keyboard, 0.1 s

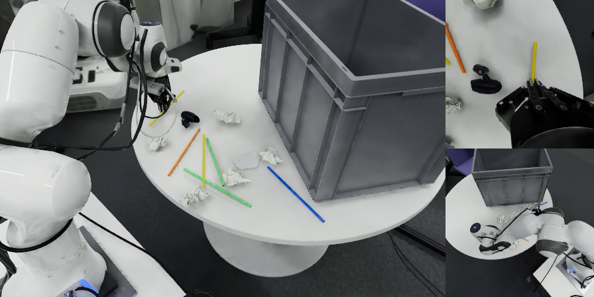R -244 754 1037, 0 100 0, -89 0 45, 7. Camera 773, -1 68 73, 100 1 0

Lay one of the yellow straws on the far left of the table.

> f1 z7
